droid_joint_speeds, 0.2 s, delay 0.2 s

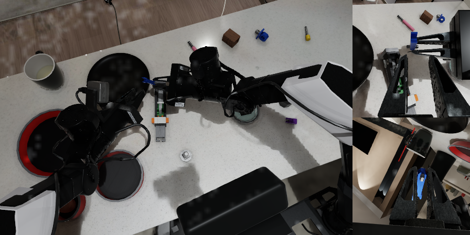R joints 33 114 -75 -26 6 138, 474 -19 139, 63 62 -46, -77 49 -41, 10. L joints -28 110 -62 -42 -22 -10, 453 36 168, 56 -78 -27, -63 -62 46, 23. Camera 186 51 718, 29 -13 -95, -41 -91 0

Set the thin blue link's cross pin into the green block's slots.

[0.00, 0.00, 0.00, 0.00, 0.00, 0.00, 1.00, 0.00, 0.00, -0.01, 0.01, 0.00, 0.00, 0.77]
